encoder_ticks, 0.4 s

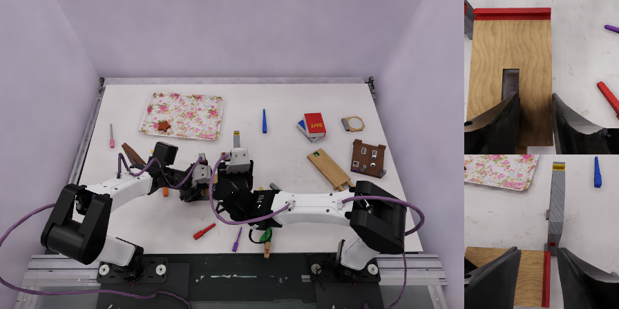R joints 71 93 54 6 60 31, 257 18 153, 96 10 -26, 10 -99 -2, 38. L joints -21 81 36 -12 51 50, 224 98 63, 4 -85 -52, -100 -5 1, 34. Camera -189 24 952, 53 -1 -85, 0 -100 0
2855,3101,2659,2114,2731,2401,38,1812,2974,2455,1914,2634,2619,34

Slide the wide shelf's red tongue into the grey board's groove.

2833,3130,2618,2174,2751,2403,38,1812,2973,2462,1911,2653,2620,0
